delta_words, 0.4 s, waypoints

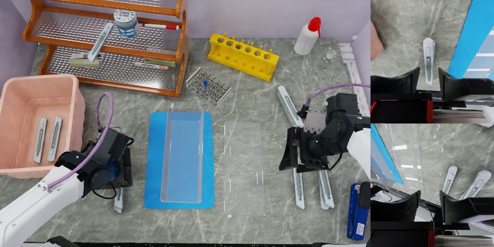R 265 770 230, -37 92 15, 93 37 1, 53. L -212 804 200, -2 94 33, 100 0 8, 54. Camera 845, -3 91 42, 100 3 0

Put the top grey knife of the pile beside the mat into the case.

R right 35 down 30 near 23 tipaway 10 cw 6 tipright 22 open 1 L right 0 open 1
